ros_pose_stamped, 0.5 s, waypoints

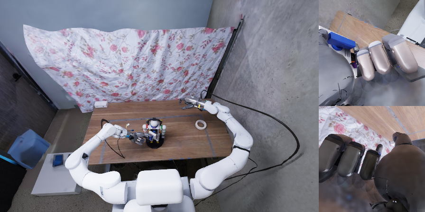R 652 -228 364, 11 52 -85, -96 -17 -23, 30, tips -46 -135 236, -45 -175 240, -20 -140 138, -1 -142 133, 16 -149 128. L 421 48 237, -43 -90 1, -1 0 -100, 51, tips -90 133 214, -92 200 219, -43 152 124, -25 150 119, -8 162 111. Camera -118 13 1284, 65 -4 -76, -6 -100 1
right_pose: {position: {x: 0.6522, y: -0.2284, z: 0.3636}, orientation: {x: -0.756, y: 0.592, z: 0.123, w: 0.248}}
right_gripper: {position: 0.0302}
right_thumb: {thumb_x: -0.0455, thumb_y: -0.1352, thumb_z: 0.2362}
right_index: {index_x: -0.0451, index_y: -0.1751, index_z: 0.2399}
right_middle: {middle_x: -0.0196, middle_y: -0.1400, middle_z: 0.1380}
right_ring: {ring_x: -0.0009, ring_y: -0.1418, ring_z: 0.1332}
right_little: {little_x: 0.0161, little_y: -0.1493, little_z: 0.1280}
left_pose: {position: {x: 0.4213, y: 0.0484, z: 0.2375}, orientation: {x: -0.152, y: -0.689, z: 0.690, w: 0.161}}
left_gripper: {position: 0.0512}
left_thumb: {thumb_x: -0.0899, thumb_y: 0.1327, thumb_z: 0.2138}
left_index: {index_x: -0.0917, index_y: 0.2000, index_z: 0.2189}
left_middle: {middle_x: -0.0429, middle_y: 0.1524, middle_z: 0.1239}
left_ring: {ring_x: -0.0250, ring_y: 0.1501, ring_z: 0.1186}
left_little: {little_x: -0.0085, little_y: 0.1617, little_z: 0.1114}

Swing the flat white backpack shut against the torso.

right_pose: {position: {x: 0.6523, y: -0.2286, z: 0.3636}, orientation: {x: -0.756, y: 0.593, z: 0.124, w: 0.248}}
right_gripper: {position: 0.0327}
right_thumb: {thumb_x: -0.0454, thumb_y: -0.1355, thumb_z: 0.2361}
right_index: {index_x: -0.0448, index_y: -0.1744, index_z: 0.2397}
left_pose: {position: {x: 0.4262, y: 0.0306, z: 0.2373}, orientation: {x: -0.047, y: -0.707, z: 0.704, w: 0.048}}
left_gripper: {position: 0.0066}
left_thumb: {thumb_x: -0.0901, thumb_y: 0.1324, thumb_z: 0.2138}
left_middle: {middle_x: -0.0428, middle_y: 0.1524, middle_z: 0.1241}
